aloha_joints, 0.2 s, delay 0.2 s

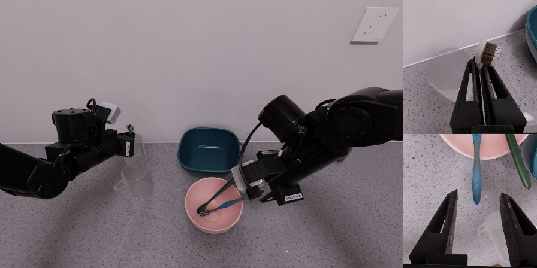R joints 33 112 -90 41 2 -72, 346 -102 147, 22 24 -95, 93 23 28, 42. L joints -9 115 -54 -45 -6 8, 513 233 162, 89 -26 -38, -30 -95 -6, 6. Camera 114 36 495, 77 -1 -64, -1 -100 0
[-0.157, 2.000, -0.947, -0.788, -0.107, 0.147, 0.06, 0.574, 1.958, -1.566, 0.717, 0.028, -1.264, 0.44]

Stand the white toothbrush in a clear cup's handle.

[-0.152, 2.032, -0.927, -0.835, -0.114, 0.151, 0.00, 0.574, 1.958, -1.566, 0.717, 0.028, -1.264, 0.44]
